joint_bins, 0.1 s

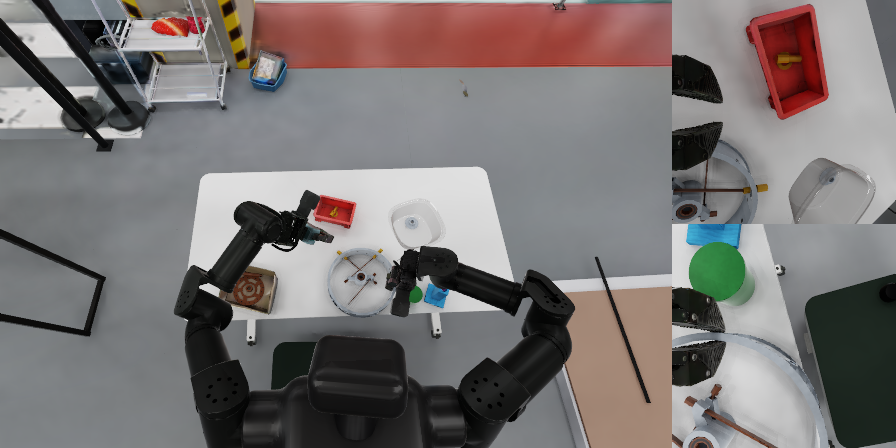R joints -66 -57 92 -112 30 -16 71, 343 -187 45, -1 1 -100, 25 97 1, 9. L joints -54 28 -46 -83 70 73 1, 523 42 99, 22 -52 -83, -60 -74 30, 22. Camera 69 41 1227, 41 -2 -91, -2 -100 2

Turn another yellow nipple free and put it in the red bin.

126 130 129 133 129 119 126 0 130 135 125 124 128 127 115 59
